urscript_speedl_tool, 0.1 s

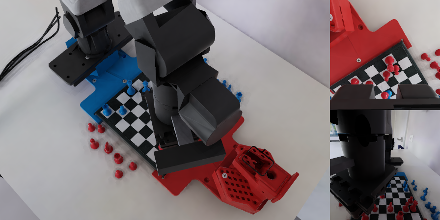R 7 497 247, 3 100 -4, -97 2 -23, 5. Camera 560, 0 89 45, 100 0 0

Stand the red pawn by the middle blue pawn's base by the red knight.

speedl(in_tool([0.088, 0.236, 0.009, -0.10, -0.12, -0.17]), a=5)
rq_move(255)
